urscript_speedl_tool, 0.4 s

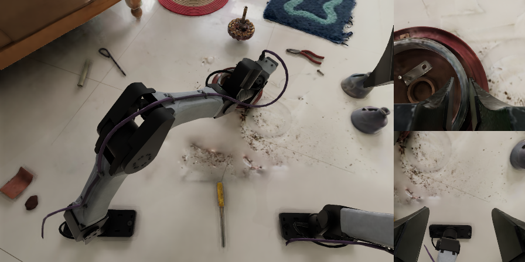R 380 275 228, 0 88 47, 100 1 -1, 87. L 196 535 390, 64 49 59, 67 2 -74, 20. Camera 580, -1 91 41, 100 1 0

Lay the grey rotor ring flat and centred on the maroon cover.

speedl(in_tool([0.000, 0.000, 0.000, 0.00, 0.00, 0.00]), a=5) # right
rq_move(0) # right
speedl(in_tool([0.084, -0.007, -0.079, -0.03, -0.04, -0.01]), a=5) # left
rq_move(196) # left
